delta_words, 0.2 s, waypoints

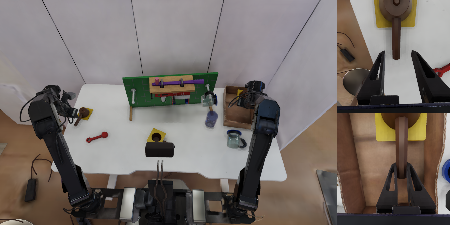R 430 910 673, 13 86 50, 97 0 -26, 16. L -524 911 601, 6 97 25, 97 0 -24, 41. Camera 992, 0 82 57, 100 0 0

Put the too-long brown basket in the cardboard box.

R left 4 down 27 near 4 tipnear 1 close 16 L right 0 open 1
